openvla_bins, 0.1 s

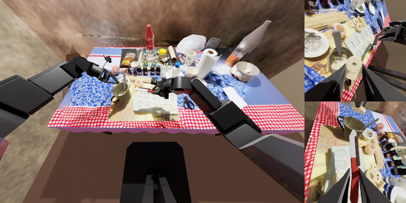R 8 -61 516, -71 9 70, 13 -96 25, 21. L -215 -116 510, 70 36 62, 57 23 -79, 37. Base. Camera 546, 0 -50 -87

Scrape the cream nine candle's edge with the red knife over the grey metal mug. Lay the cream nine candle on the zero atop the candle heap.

138 130 129 127 132 128 0 128 129 128 128 128 128 0 128 128 128
